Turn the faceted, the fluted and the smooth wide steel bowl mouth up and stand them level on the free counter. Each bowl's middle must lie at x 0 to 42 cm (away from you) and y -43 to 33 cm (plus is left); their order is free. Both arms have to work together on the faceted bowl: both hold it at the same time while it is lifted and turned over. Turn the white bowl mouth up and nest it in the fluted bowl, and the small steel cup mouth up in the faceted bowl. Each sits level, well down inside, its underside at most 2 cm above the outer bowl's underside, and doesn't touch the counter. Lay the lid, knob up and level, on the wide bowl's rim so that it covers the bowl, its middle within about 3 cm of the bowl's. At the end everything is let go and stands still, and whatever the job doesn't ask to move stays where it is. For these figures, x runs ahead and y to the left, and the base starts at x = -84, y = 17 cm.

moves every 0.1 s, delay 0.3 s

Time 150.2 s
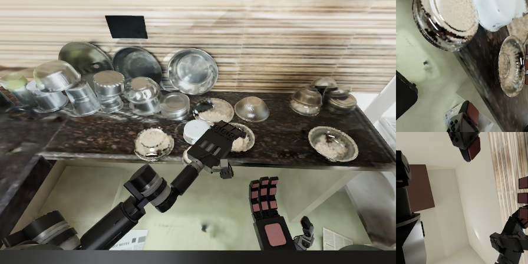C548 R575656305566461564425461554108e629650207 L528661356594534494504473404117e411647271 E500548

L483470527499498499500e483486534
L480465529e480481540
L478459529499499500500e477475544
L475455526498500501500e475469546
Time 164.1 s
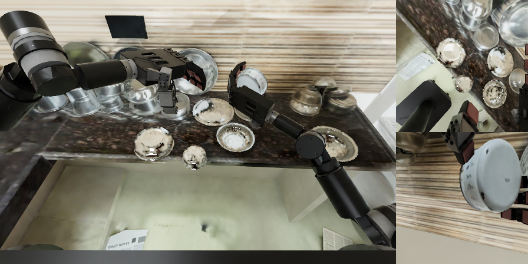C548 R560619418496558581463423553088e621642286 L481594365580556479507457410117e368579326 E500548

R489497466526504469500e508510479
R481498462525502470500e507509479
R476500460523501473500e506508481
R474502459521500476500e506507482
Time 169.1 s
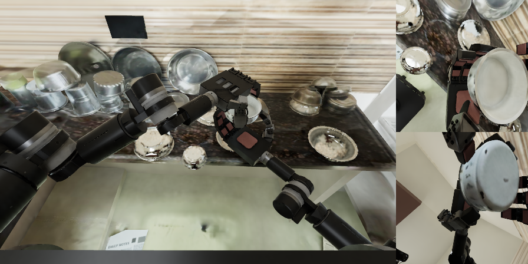C548 R546618381516455588404473504088e628651265 L534616376586548486501471404110e413601318 E500548

L502499503503500497490e505515490
hold
hold
R500500500500500500516
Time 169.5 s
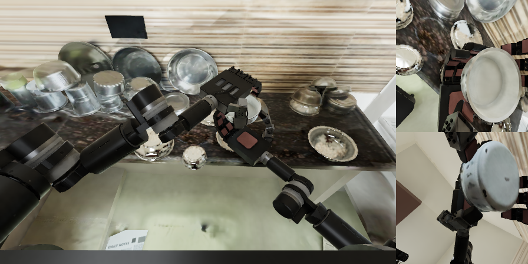C548 R546617381516455588404473504088e628651265 L536615377589544489499478402092e413608314 E500548

R501500499500500500516
R503501497500500500519 L500498500
R504502495500500500514 L500496500
R505506494500500500505 L500492500
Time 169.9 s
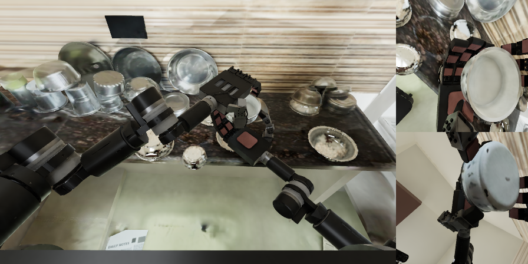C548 R546617381516455588404472504101e628651265 L536616378590543490499479402091e413609313 E500548

R505509495 L500489500
R505510495 L500487500
R505510495 L501486500
R503506497 L501492500
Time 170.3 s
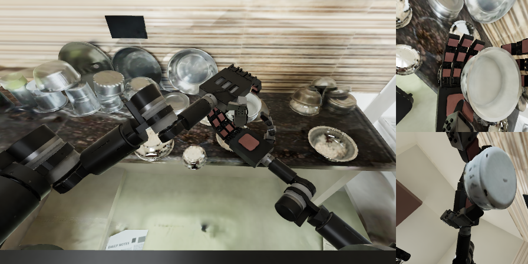C548 R548619379516455588404472504117e629651263 L536613378590543490499478402091e413608314 E500548

R504502494 L500498500
R508500491
R510501490
R510501489
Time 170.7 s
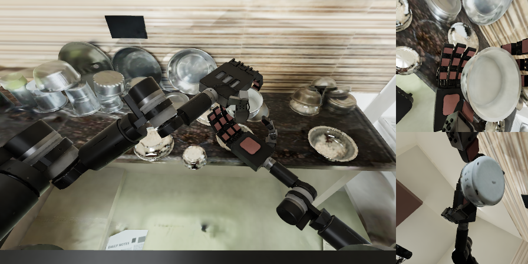C548 R549622377516455588404472504117e631652261 L536609378590543490499479402091e414605316 E500548

R510500489
R510500490
R510501490
R508501492
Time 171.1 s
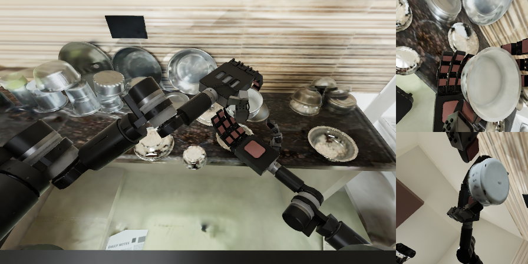C548 R553622373516455588404472504117e635652257 L536609378590543490499479402091e414605316 E500548

R508500491
R509500490
R510501490
R510501490
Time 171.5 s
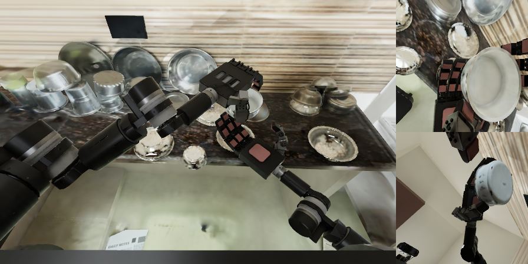C548 R557622369516455588404472504117e639651253 L536609378590543490499479402091e414605316 E500548

R509500489
R509500489
R510501489
R508501492
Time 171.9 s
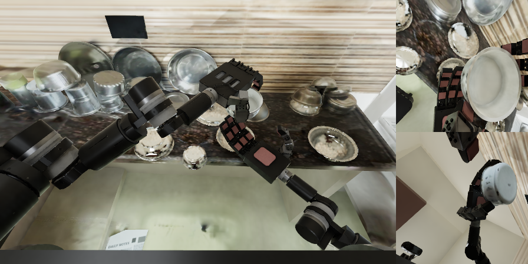C548 R561622365516455588404472504117e643651249 L536609378590543490499479402091e414605316 E500548

R508500492
R509500490
R510501489
R510501490
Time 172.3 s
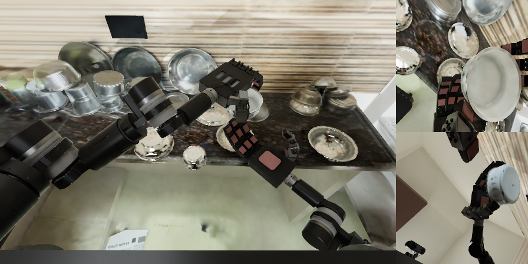C548 R564622361516455588404472504117e646650245 L536609378590543490499479402091e414605316 E500548

R510500490
R509500489
R509500490
R508501492
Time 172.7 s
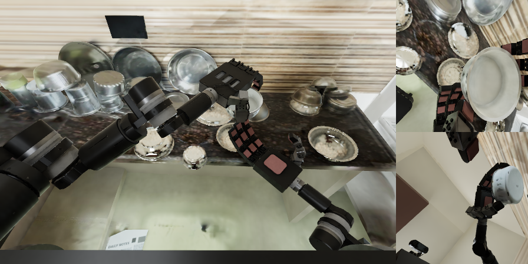C548 R568622356516455588404472504117e650649241 L536609378590543490499479402091e414605316 E500548

R507501492
R507500492
R506500493
R506500494
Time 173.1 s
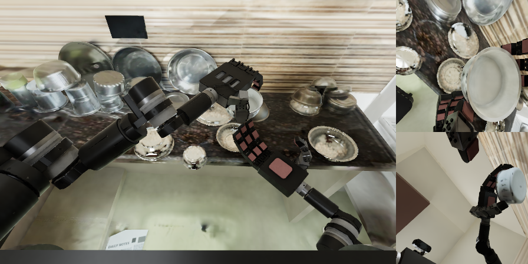C548 R572622353516455588404472504117e654647237 L536609378590543490499479402091e414605316 E500548

R505500494
R505501495
R504501496
R504500496
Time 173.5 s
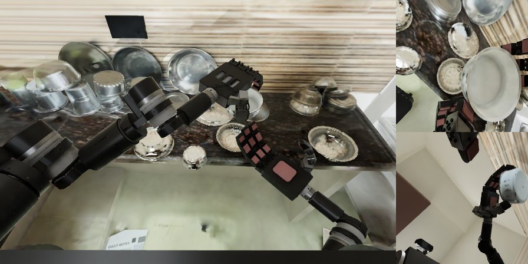C548 R574622350516455588404472504117e656646234 L536609378590543490499479402091e414605316 E500548

R504500496
R503500496
R503500497
R503500497
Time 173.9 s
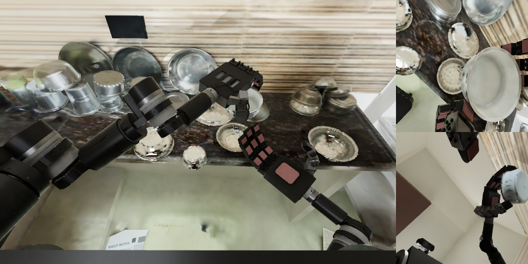C548 R576622348516455588404473504117e658645232 L536609378590543490499479402091e414605316 E500548

R502500497
R502500498
R502500498
R502500498
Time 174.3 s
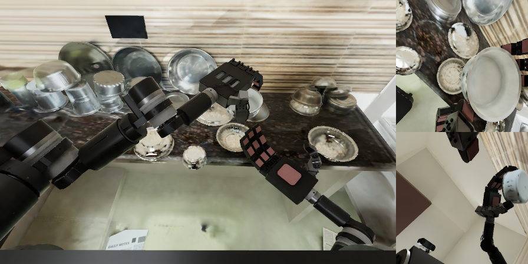C548 R577622347516455588404472504117e659644231 L536609378590543490499479402091e414605316 E500548

R502500498
R501500498
R501500498
R502500498
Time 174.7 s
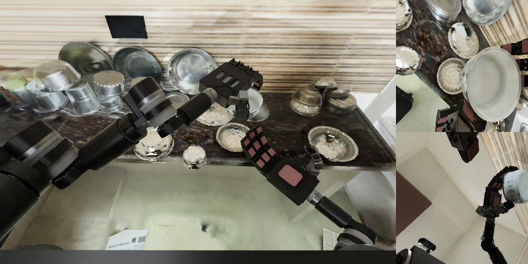C548 R578622346516455588404473504117e659644230 L536609378590543490499479402091e414605316 E500548

R502500498
R502500498
R502500498
R502500498
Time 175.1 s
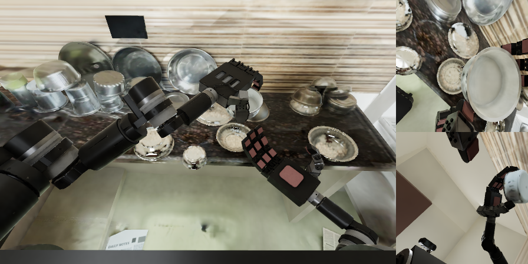C548 R579622345516455588404473504117e660643230 L536609378590543490499479402091e414605316 E500548

hold
hold
hold
hold
